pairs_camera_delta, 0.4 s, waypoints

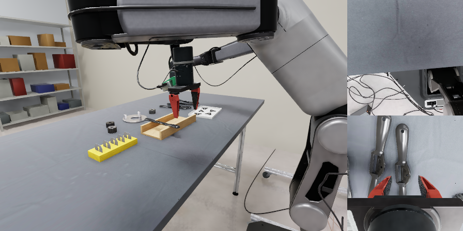R 7 -107 1304, 0 96 28, -35 26 -90, 51. L 44 -18 619, 9 95 31, 64 -29 71, 98. Camera 353, 0 -95 -30

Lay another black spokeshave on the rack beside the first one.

R: position x=+1 y=+46 z=+26 rotation rx=-0.1 ry=-4.8 rz=-1.7 grip=+1
